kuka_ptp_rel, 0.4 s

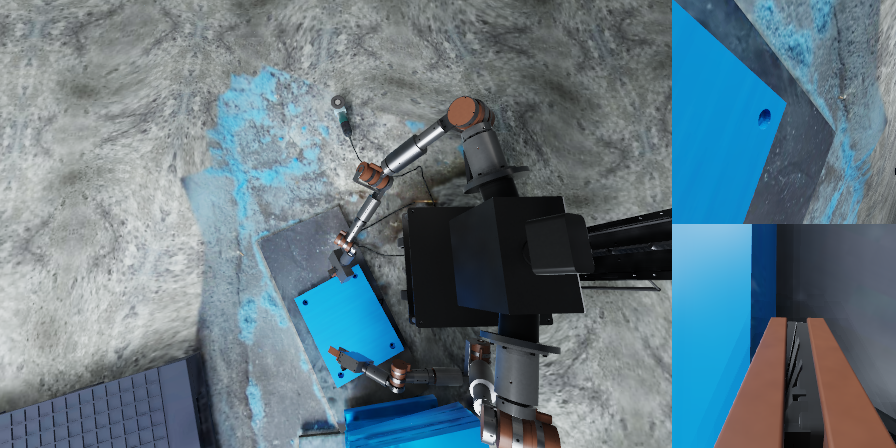R joints -49 97 21 -32 37 34 35, 445 17 55, 31 35 -88, 42 -88 -20, 0. L joints -67 -106 88 -119 -11 43 -62, 443 341 218, 77 -32 -56, 52 -22 83, 67. Camera 444 62 1497, -1 -21 -98, -100 3 0

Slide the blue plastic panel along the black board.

R: PTP_REL {A1 -0.16, A2 0.49, A3 0.24, A4 0.55, A5 0.10, A6 -0.86, A7 -0.29}
L: GRIP(65.6)
